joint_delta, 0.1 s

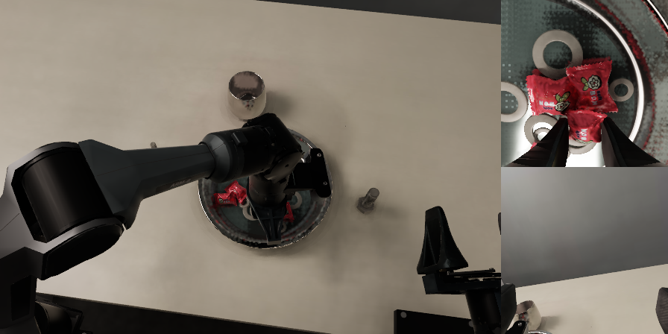R joints 11 1 -1 18 5 1, 180 -257 249, 98 20 4, 20 -93 -31, 100. L joints -45 120 -81 -2 57 26, 242 -12 32, -1 1 -100, -97 -24 1, 24. Camera -13 -19 741, 42 6 -91, 13 -99 0

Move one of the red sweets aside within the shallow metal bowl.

L500480489501526499485
